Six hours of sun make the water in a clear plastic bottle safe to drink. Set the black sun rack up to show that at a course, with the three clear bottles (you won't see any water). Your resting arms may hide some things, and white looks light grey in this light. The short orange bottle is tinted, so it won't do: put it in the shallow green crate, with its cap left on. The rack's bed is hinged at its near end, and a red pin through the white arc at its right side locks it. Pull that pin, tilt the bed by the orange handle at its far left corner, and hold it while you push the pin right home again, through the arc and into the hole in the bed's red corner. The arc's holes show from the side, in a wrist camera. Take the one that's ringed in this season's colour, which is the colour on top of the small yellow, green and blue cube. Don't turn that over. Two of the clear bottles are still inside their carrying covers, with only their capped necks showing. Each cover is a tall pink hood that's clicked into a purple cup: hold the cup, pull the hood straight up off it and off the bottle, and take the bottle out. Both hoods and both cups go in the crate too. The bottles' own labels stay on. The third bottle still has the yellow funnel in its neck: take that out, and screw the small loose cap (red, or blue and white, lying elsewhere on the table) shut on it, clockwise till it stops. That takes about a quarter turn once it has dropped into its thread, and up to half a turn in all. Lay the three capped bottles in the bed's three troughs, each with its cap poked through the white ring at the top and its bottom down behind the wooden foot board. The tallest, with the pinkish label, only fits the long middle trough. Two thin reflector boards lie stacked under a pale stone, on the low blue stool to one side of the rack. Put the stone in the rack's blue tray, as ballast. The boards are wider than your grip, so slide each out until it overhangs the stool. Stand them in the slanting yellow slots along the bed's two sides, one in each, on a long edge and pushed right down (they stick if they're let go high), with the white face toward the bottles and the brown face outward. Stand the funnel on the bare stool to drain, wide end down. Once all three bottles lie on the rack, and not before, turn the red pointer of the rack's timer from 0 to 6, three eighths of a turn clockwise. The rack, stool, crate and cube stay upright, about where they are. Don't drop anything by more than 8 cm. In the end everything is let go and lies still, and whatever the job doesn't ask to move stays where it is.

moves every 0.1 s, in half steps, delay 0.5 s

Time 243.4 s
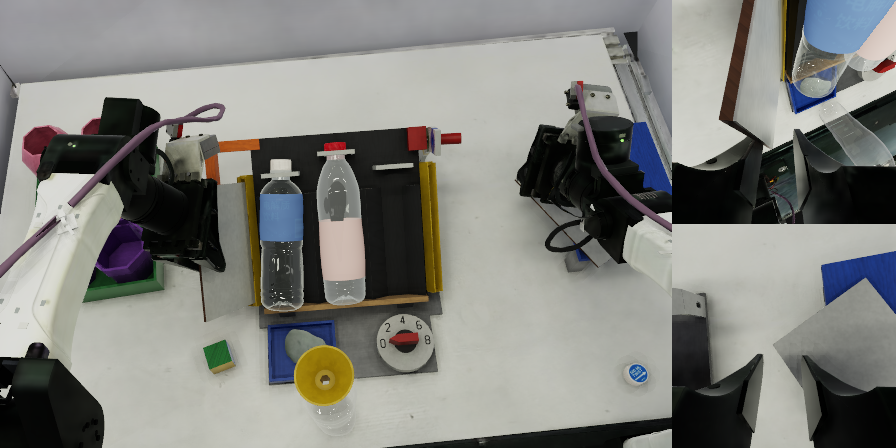C565 R571696366497559580597522488037 L458685328538592512592464486029

R517478474567582577500 L493476493
R531486473569580579500 L492476495
R539494472569580579500 L492476495
R553504473569576577500 L494478495
R561502474569572575500 L498484496
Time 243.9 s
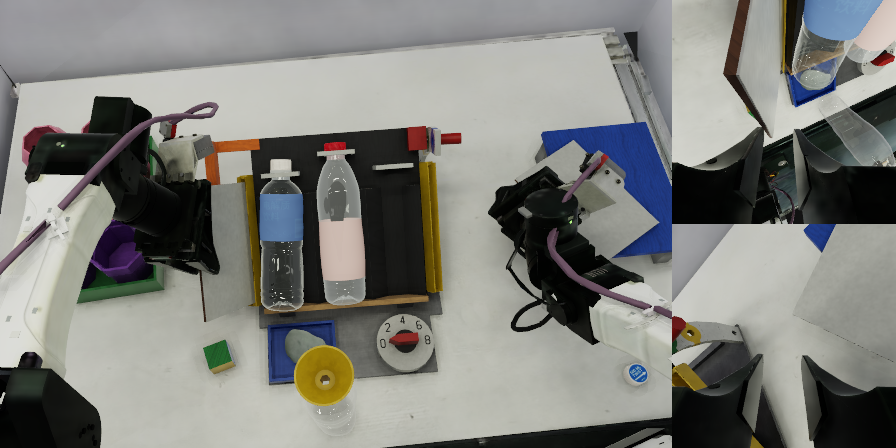C565 R565698357516543589574554460037 L458684327538592511592464487029

R568496487566564567500 L500494496
R571488497561556558500
R557478514552542545500 L502504500
R548476523541530534500 L502504502
R542476522530522523500 L502504502
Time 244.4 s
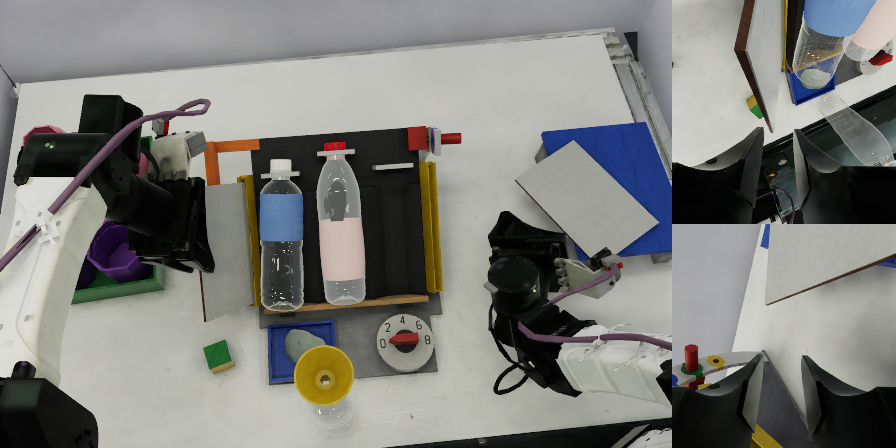C565 R567706348539527588525589462037 L456681326538592514592464486029

R538478518521518514500 L502504502
R527482513513514507500 L502504502
R519490508508510503500 L500504502
R516496506504508500500 L500504502
R516498506502508500500 L500504502
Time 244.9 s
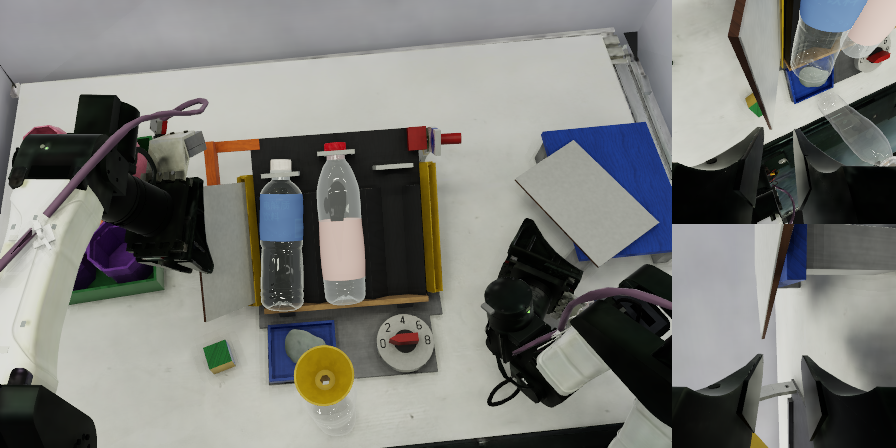C565 R574708349551519584497598480037 L457680326538591514592463486029

R516500506502508500500 L500504502
R516500506500508498500 L500504502
R512500505500508498500 L500504502
R508498503502506500500
R504496504
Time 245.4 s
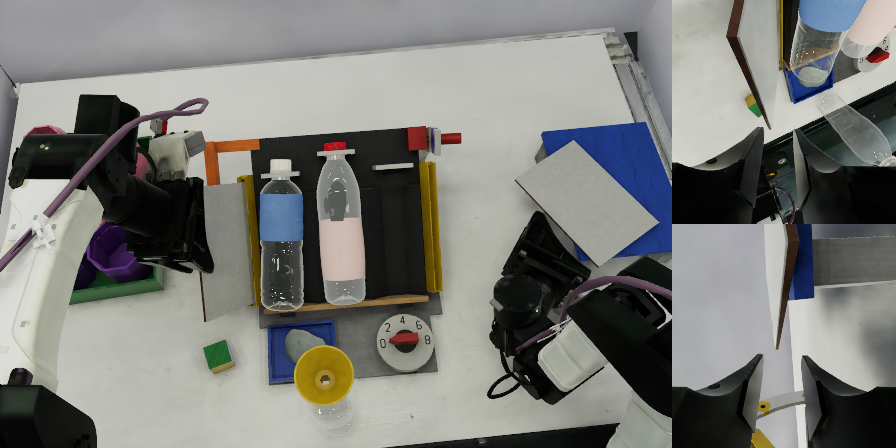C565 R576705350552516584492599487037 L457680326539591514592463486029

R502496504
R502496504
hold
hold
hold
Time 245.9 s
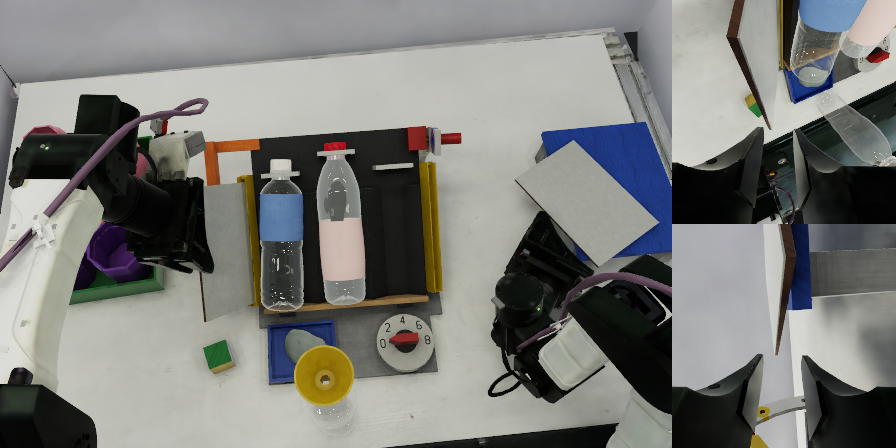C565 R578706350554516582492599487037 L457680326539591514592463486029

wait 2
R508504497498500498500
R517506496
R518504504
R513500511500498500500
R507500515
R500502520500492500500
R498502524500490498500
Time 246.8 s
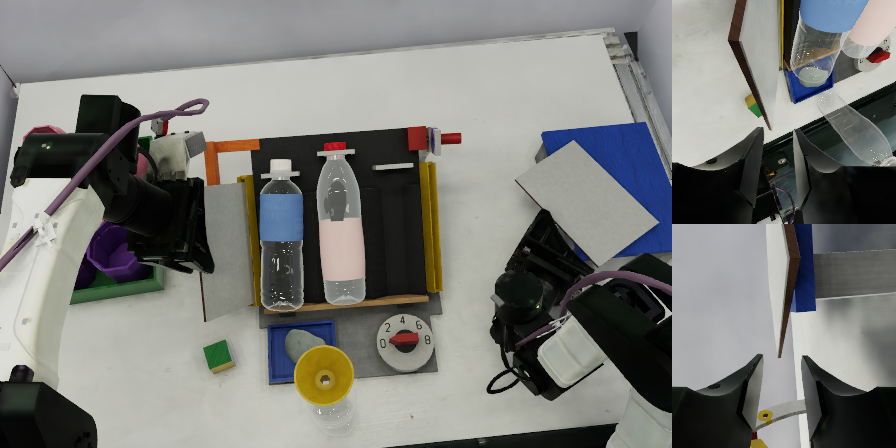C565 R578705351556515581491599488037 L457680326539591513592463486029

R495500526500490498500
R495498526500490500500
R495496526500490500500
R494496523500490500500
R494500521500490498500
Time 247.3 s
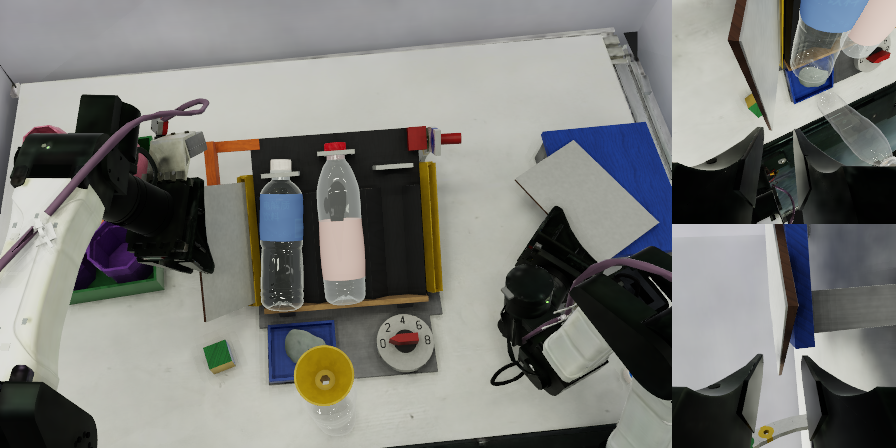C565 R583706352559515579490599488037 L457680326539591513592463486029

R490500515500488498500
R487498511500490498500
R485494509500490500500
R485494507502490500500
R485494507502490500500
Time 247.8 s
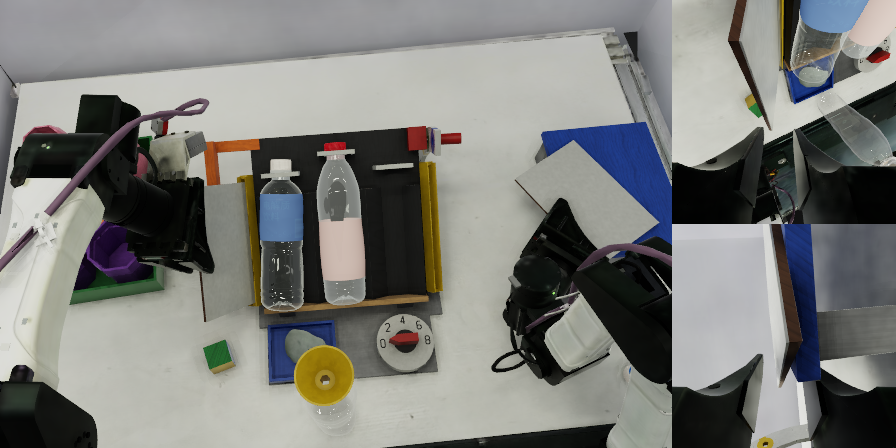C565 R586706356560515579490599488037 L457680326539591513592463486029

R485494507502490500500
R487496505500492500500
R492498503
R496498502
hold
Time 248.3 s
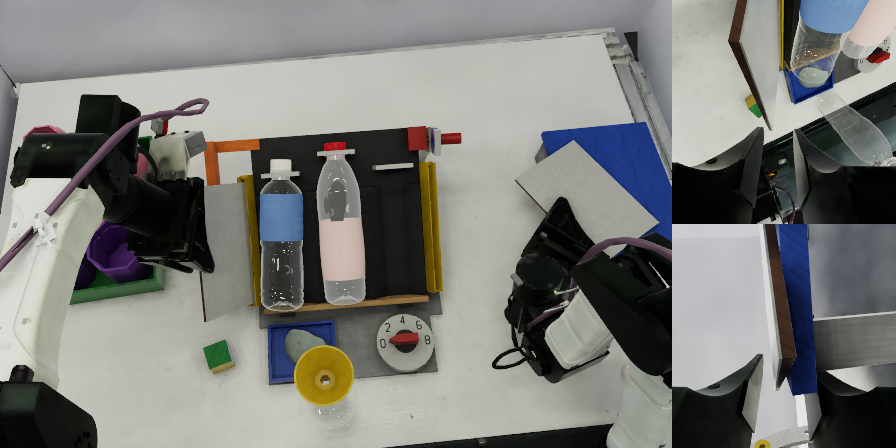C565 R586707357559515579491599488037 L457680326539591513592463486029

hold
hold
hold
hold
hold
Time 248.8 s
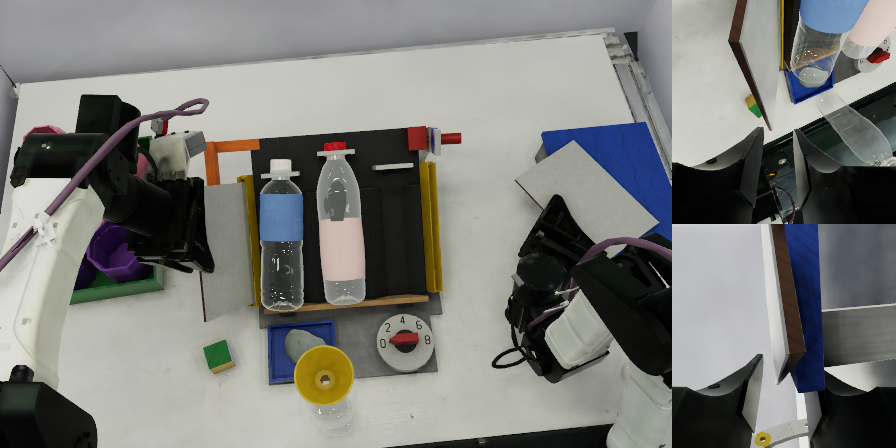C565 R584707358556515582491599488037 L457680326539591513592463486029

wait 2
R502498498500502500462
R500500498500502500462
R502502498500502500476
R500522496490500495495
R500524496490500495495
R500524496490500495495
R500522496490500495495
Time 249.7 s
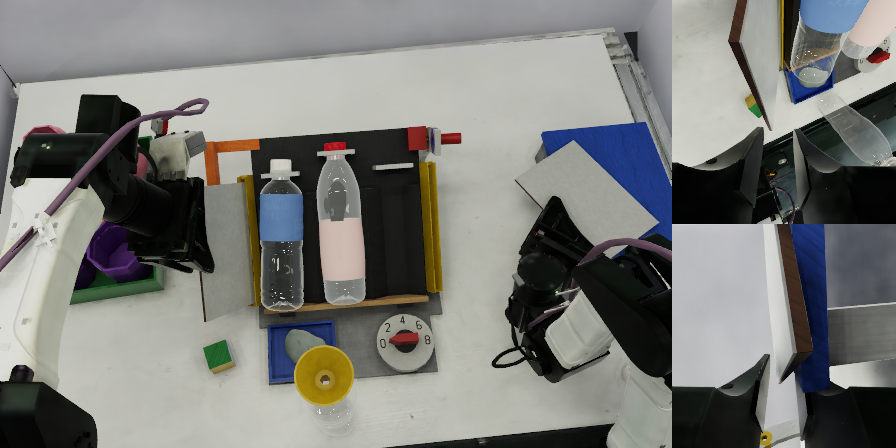C565 R584705358555514582490599490015 L457680326539591513592463486029

R502522496490500495495
R502522496490500495496
R502518496492500497495
R500518496492500497495
R500518496492500497496
R500518496492500497495
R502516496492500497495
R505506494492500497496
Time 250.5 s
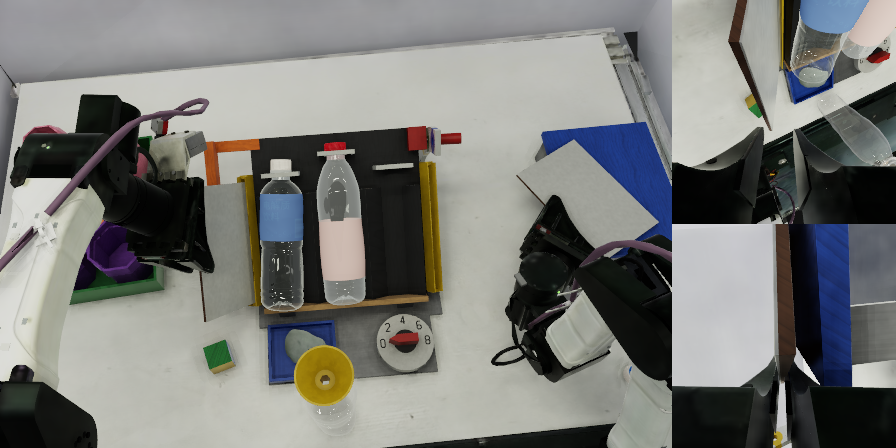C565 R584703358556512582489599492005 L457680326539591513592463486029

R505494494492500497496
R503474494492500497495
R503456494492500497495
R500436496
R498424498498496498495
R488414503492488495496
R477404508489478491496
R465400509481466486496
R459408506474456481496
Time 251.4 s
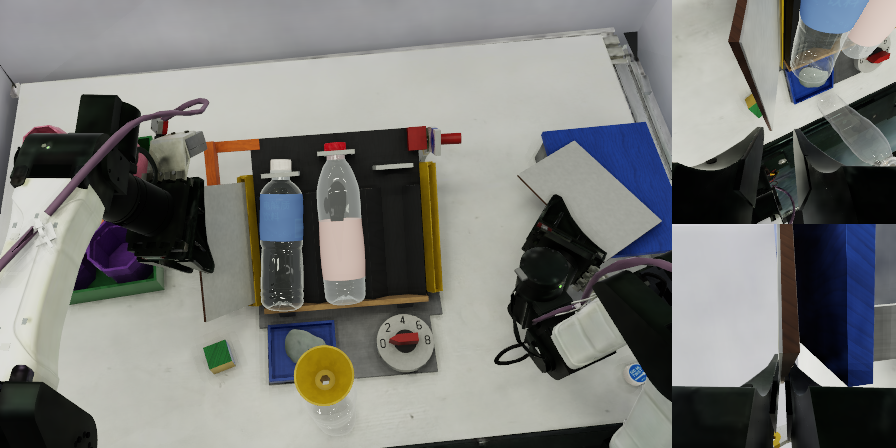C565 R584702358556516581492599486005 L457680326539591513592463486029

R454426497464448474496
R451438491459442470496
R448440481455434467496
R445438470453428465496
R446436460453422465496
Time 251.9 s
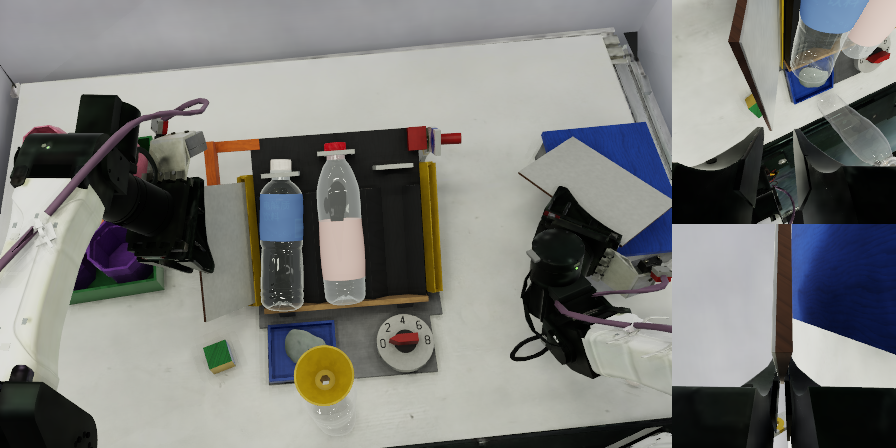C565 R582690356549525584504595470005 L457680326539591513592463486029

R444436452455416463496
R445440446457412466496
R446442440459408466496
R444438436465402470496
R446438436468400475496
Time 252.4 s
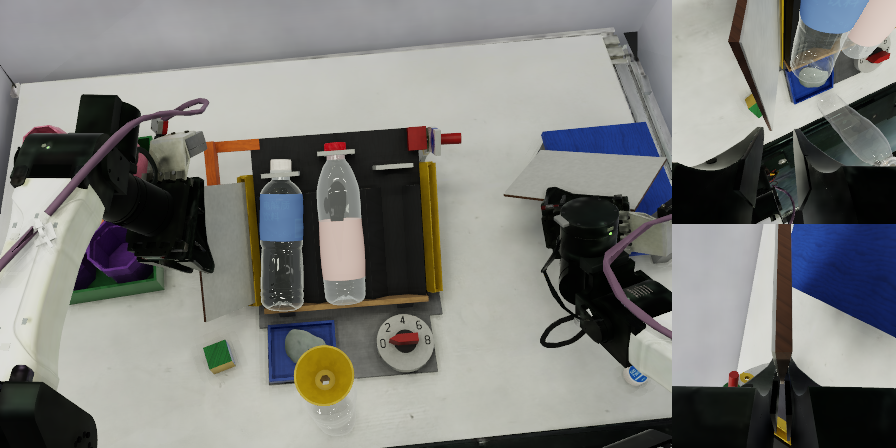C565 R576685352528545584534578447005 L457680326539591513592463486029

R446444434472396479496
R448448435476396484496
R446450436479394492496
R444450440482392498496
R440462452485400507496
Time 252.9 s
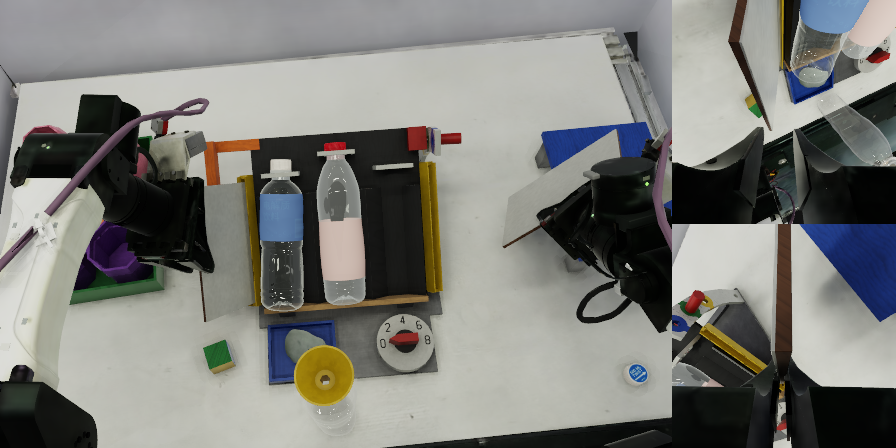C565 R568678340499574568578543455005 L457680326539591513592463486029

R435472461491408513496
R437492486498432516496
R439506508506450517496
R443506531514472517496
R448504543521486516496
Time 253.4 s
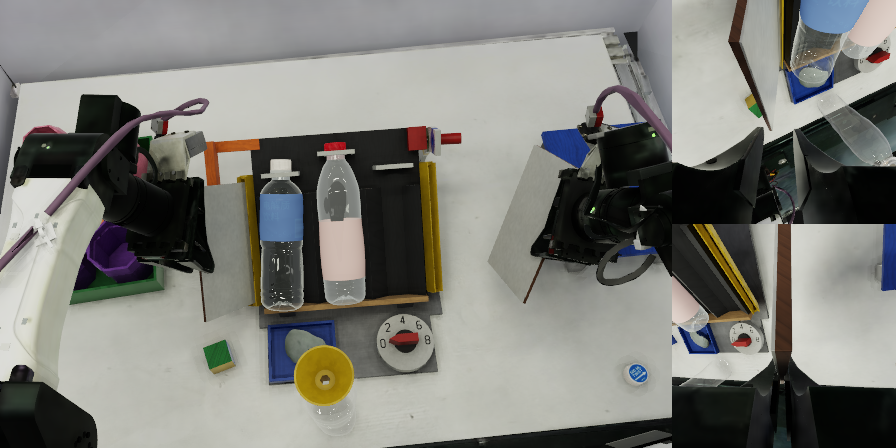C565 R562675326474590536596528498005 L457680326539591513592463486029

R451502549523492516496
R451504551524494518496
R453500550522496518496
R457496548522496518496
R460486542522496518496
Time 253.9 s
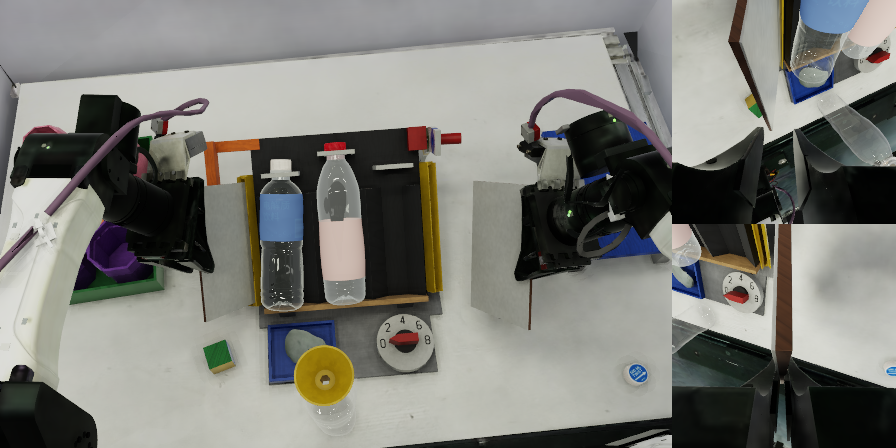C565 R557680322466593516593531520005 L457680326539591513592463486029

R462482536522498518496
R465480533522498518496
R465480531520498518496
R465478531520498518496
R465476531520498518496
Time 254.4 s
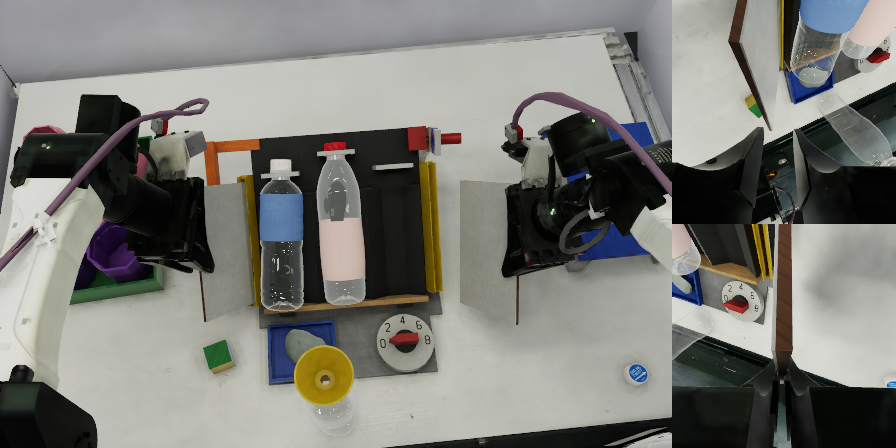C565 R554684325466592516593531522005 L457680326539591513592463486029

R469478529521498516496
R477480526519498514496
R486480523515500510496
R490480519514500505496
R494486516510500503496
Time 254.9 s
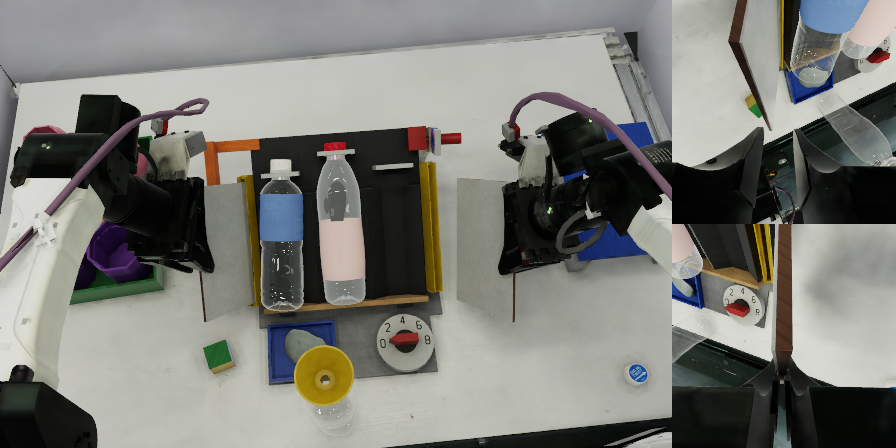C565 R553684325464592517592532523005 L457680326539591513592463486029

R499492510506500501496
R499496506
R502496502
R502496502
R502496500
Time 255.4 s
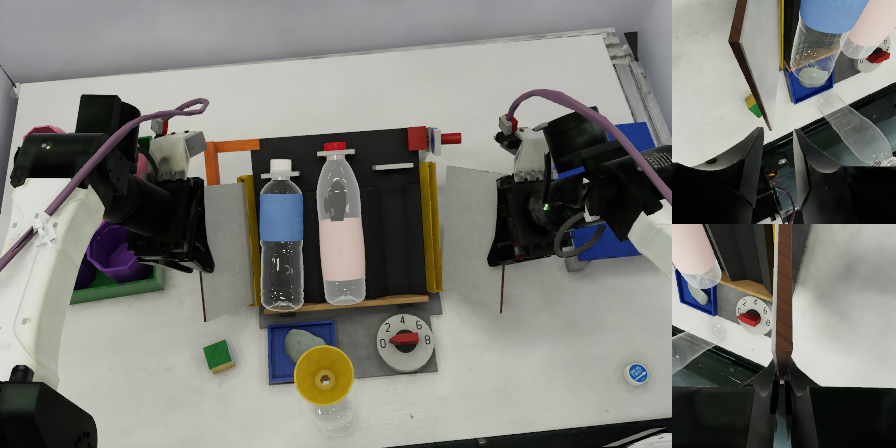C565 R550682328458588523590536526005 L457680326539591513592463486029

hold
hold
hold
hold
hold
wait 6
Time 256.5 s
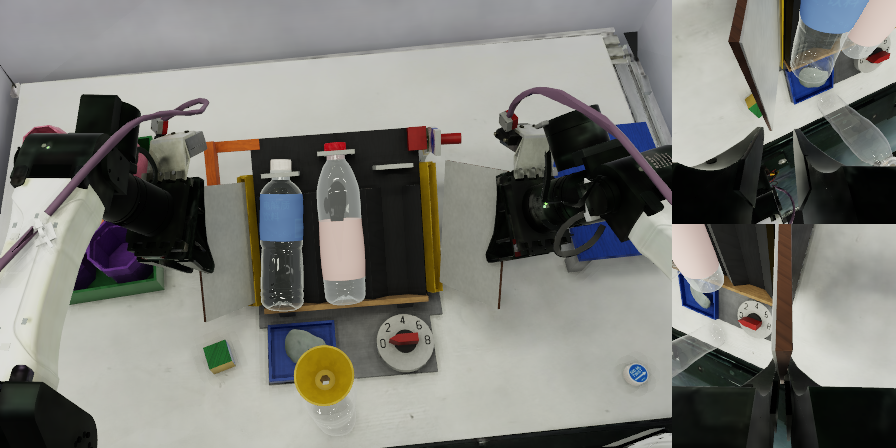C565 R550682329458587524589536527005 L457680326539591513592463486029

hold
hold
hold
R498504504
R496506504
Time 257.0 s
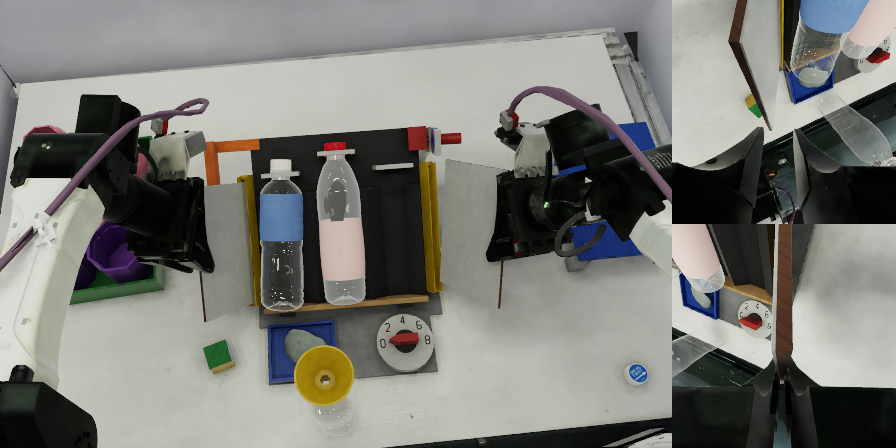C565 R550681329458587524589536527005 L457680326539591513592463486029

R493508505
R493512507
R493514509
R493516509
R493518511
R493520513502502502496
R493524513
R491526513
R491532509
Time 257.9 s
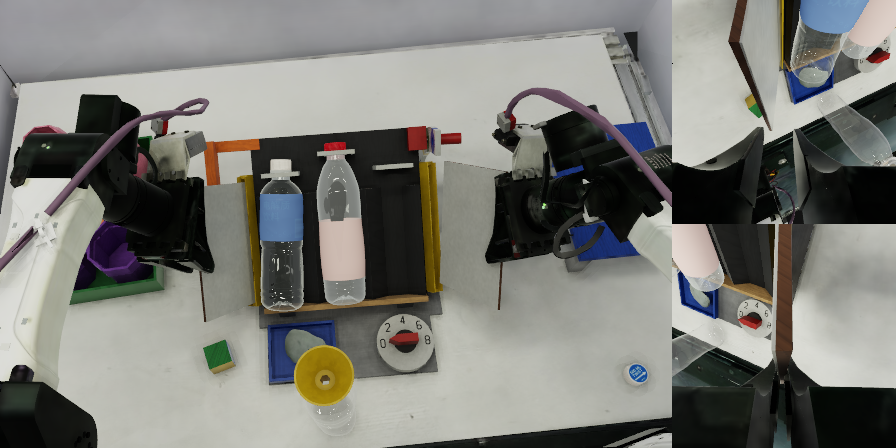C565 R549682328458588524590535528005 L457680326539591513592463486029

R491536507
R493542505
R492542503
R492544497
R500500500500500500496
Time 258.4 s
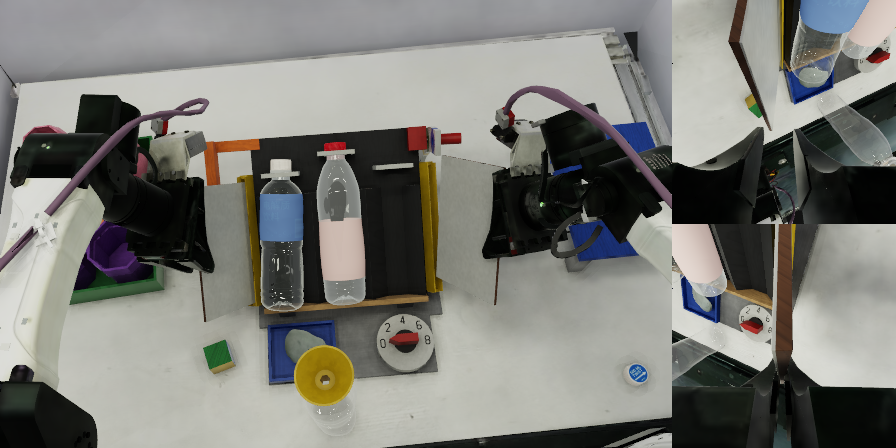C565 R548681330458587526589535529005 L457680326539591513592463486029

hold
hold
hold
R502506502498500502496
R504508502496500502496
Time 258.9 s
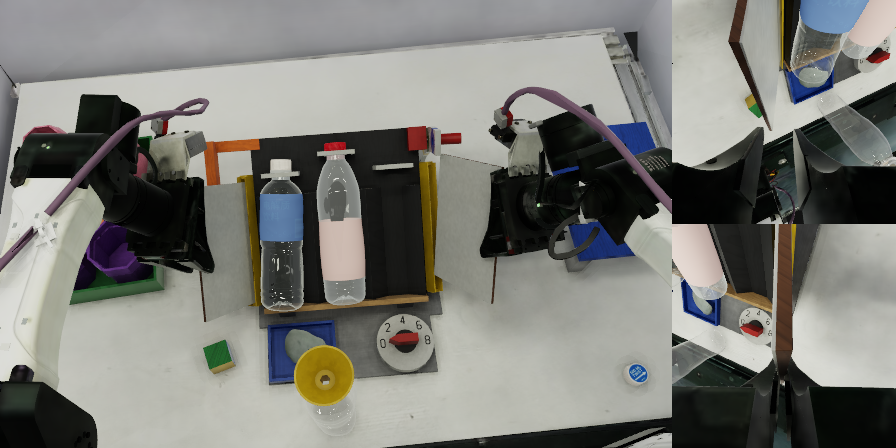C565 R548682331458586527589535528005 L457680326539591513592463486029

R506510501
R506512501494498501496
R506512501494498501496
R504512500494498501496
R504512502494500501496
R504512504
R499514506
R495516508496500504496
R491516505
R492514503500500502496
R491516505
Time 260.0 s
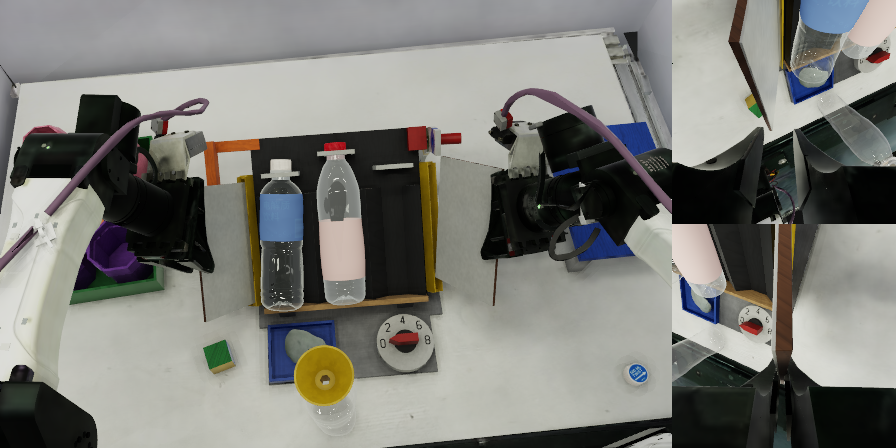C565 R548682330458587527589535528005 L457680326539591513592463486029

R491518505
R491522507
R489528505
R490530503
R488534501
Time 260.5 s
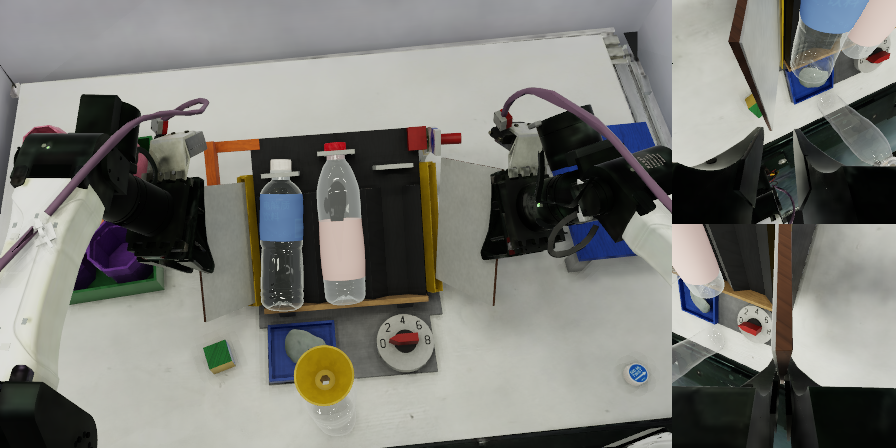C565 R548683330458587525590535527005 L457680326539591513592463486029

R488534497
R487536491
R489536487
R489534485
R491526487
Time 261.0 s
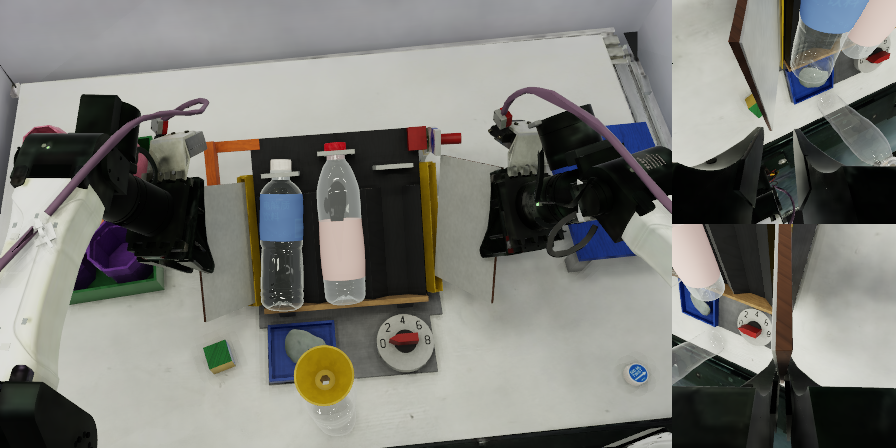C565 R548683331458587527589535528005 L457680326539591513592463486029

R493520491
R495514493
R495512493
R495512493
R495512491
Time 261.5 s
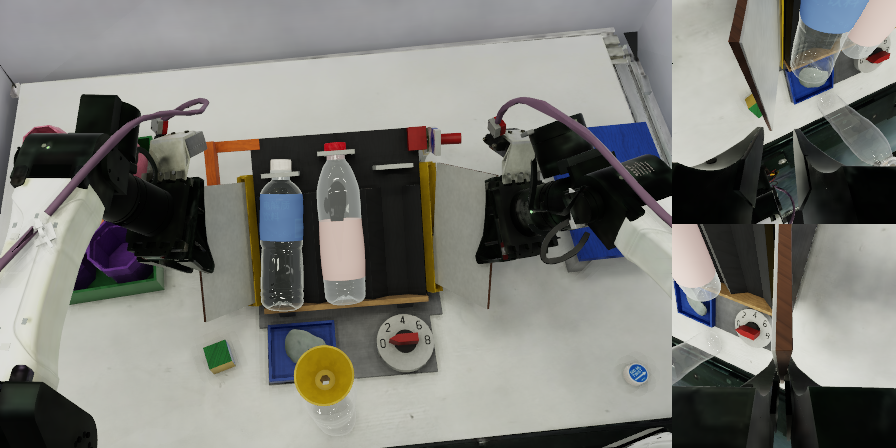C565 R547687330458587525589535528005 L457680326539591513592463486029

R497510494
R498504496
hold
hold
hold
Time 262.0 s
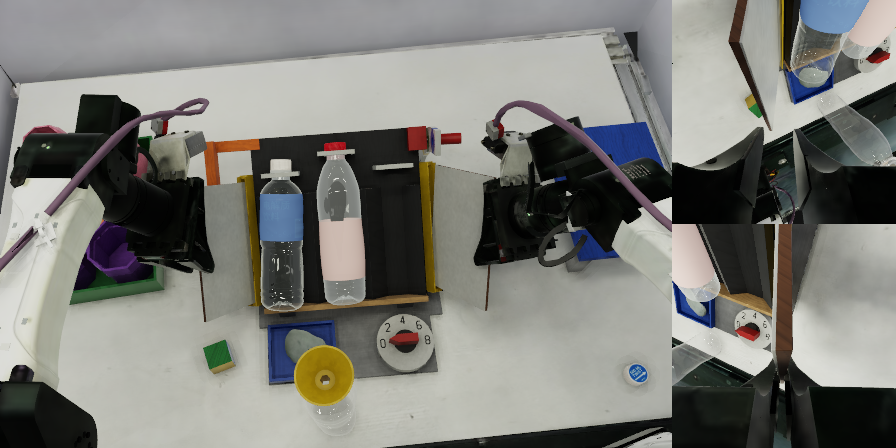C565 R547688330458587525589536527005 L457680326539591513592463486029

hold
hold
R498498500498498500496
R498496502496496500496
R498496504494494499496
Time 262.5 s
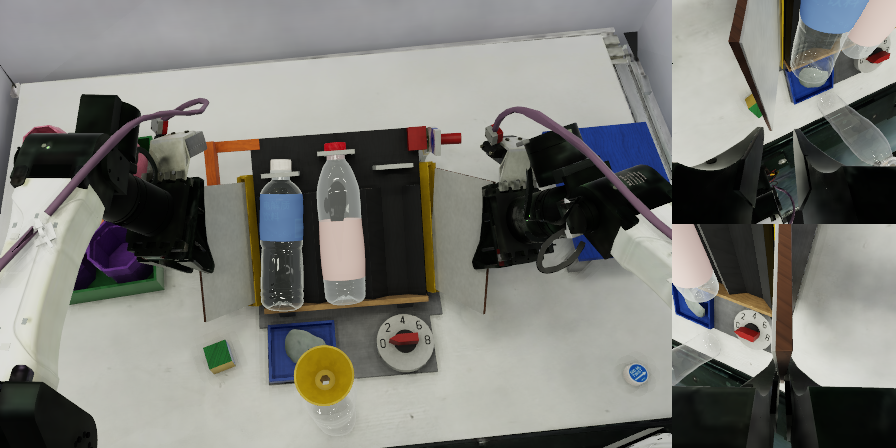C565 R547689329458587526590535527005 L457680326539591513592463486029

R496496504492494501496
R495496506492494499496
R497498508490494499496
R497498508490494499496
R497498510490494499496
R497498510490496499496
R497498510490496499496
R497498510490496499496
R497500510490496499496
R497500510490494499496
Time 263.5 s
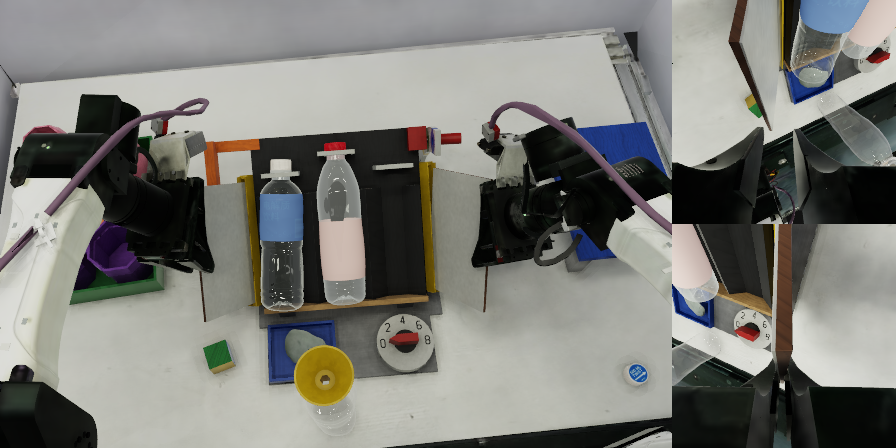C565 R546689330459588524590535527005 L457680326539591513592463486029

R497500510490494499496
R497500510488496499496
R497500510488496499496
R497500510488496499496
R497500510490496501496
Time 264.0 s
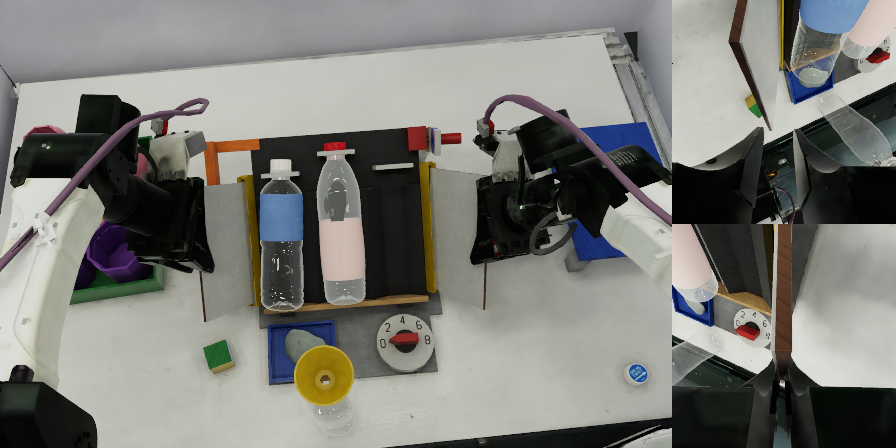C565 R546689331459589520590535527005 L457680326539591513592463486029

R497500510490496501496
R497500510488496501496
R497500510488494501496
R497500510488494501496
R497502510490496501496
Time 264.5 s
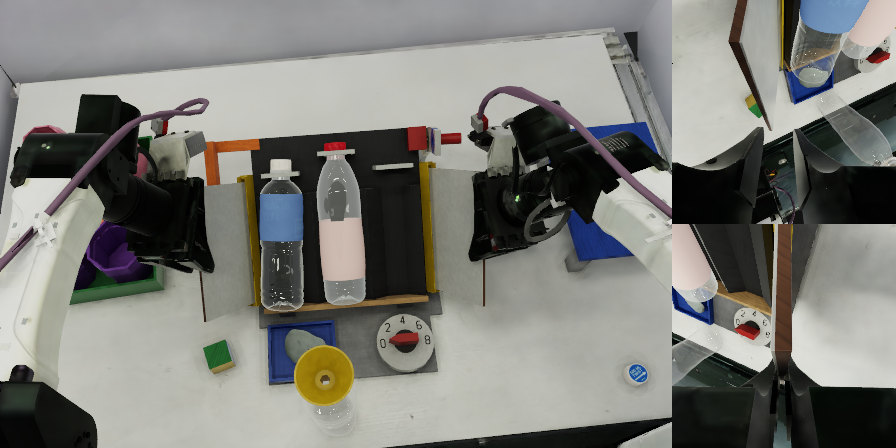C565 R545689332460590516590534527005 L457680326539591513592463486029

R497502510490496501496
R495506512492496501496
R493510513492496501496
R493510511492496501496
R493510511494496501496
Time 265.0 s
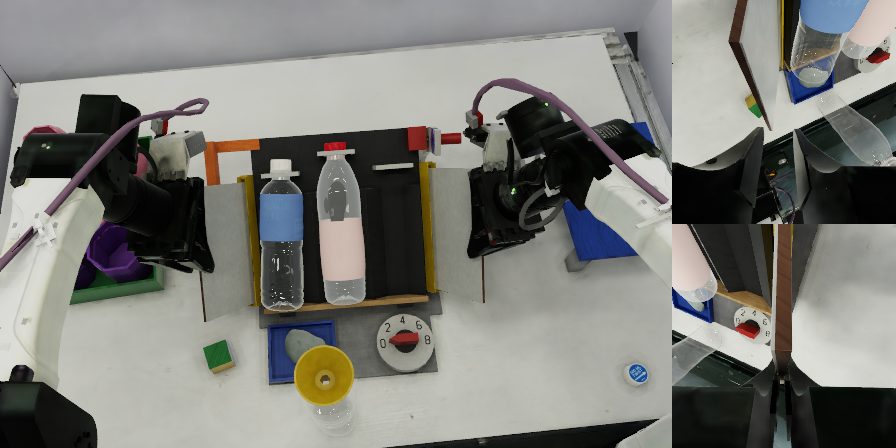C565 R545689333461591513590534527005 L457680326539591513592463486029

R493510509494498501496
R495510510494498503496
R495510510494498503496
R495510510496498504496
R495510508
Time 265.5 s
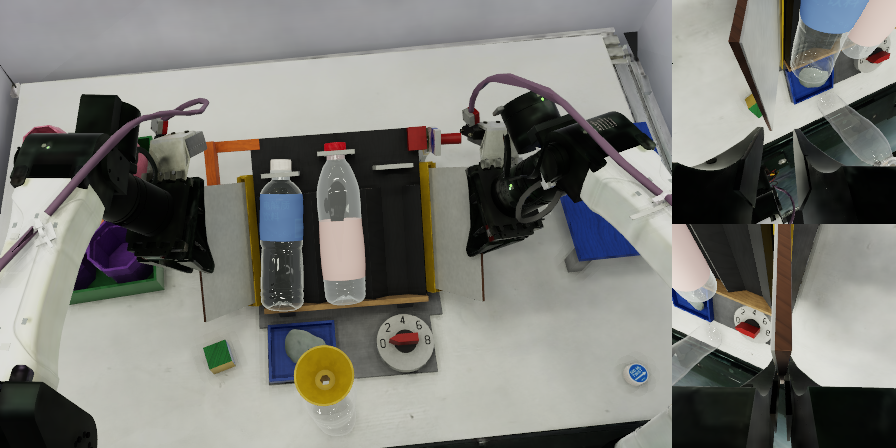C565 R545689334462592511590534527005 L457680326539591513592463486029

R500500500500500500496
hold
hold
hold
R500500500500500500526
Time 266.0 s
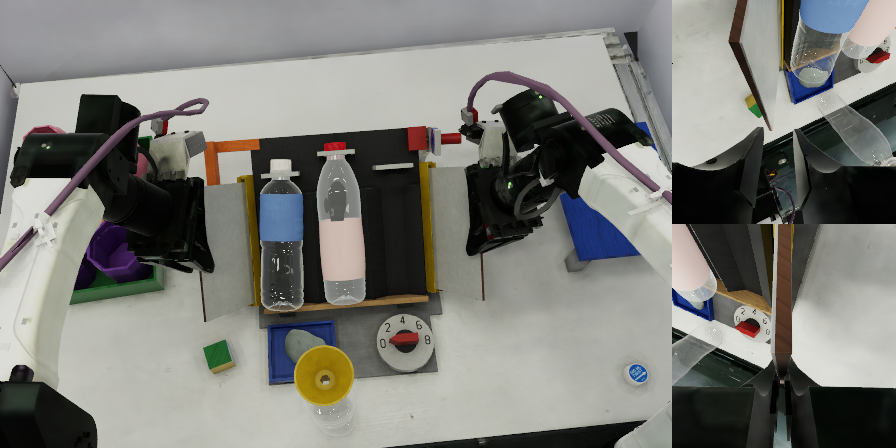C565 R545689334462592510590534527005 L457680326539591513592463486029

R500500500500500500526
R500500500500500500523
hold
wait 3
R513486487
R524472476
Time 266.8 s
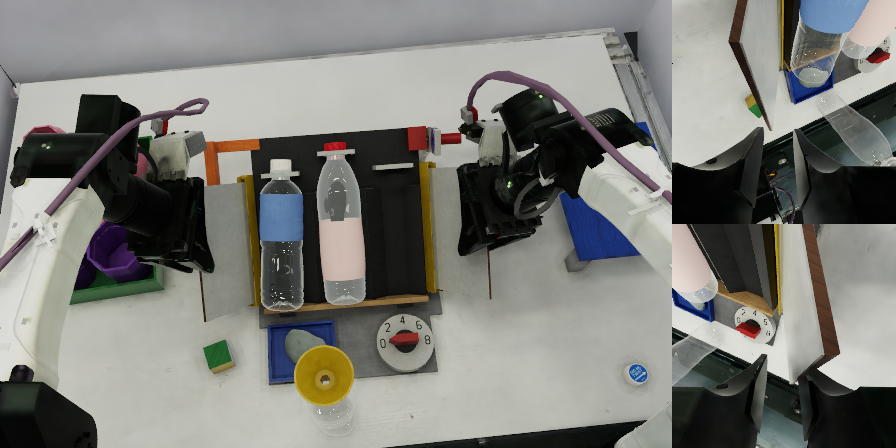C565 R544689334462592510590534527029 L457680326539591513592463486029

R536450465
R545430456
R536408441493502505500
R521398430487502511500
R473404409462502520526
R433418389439502526526
R399430381417508530519
R377444377400510532500
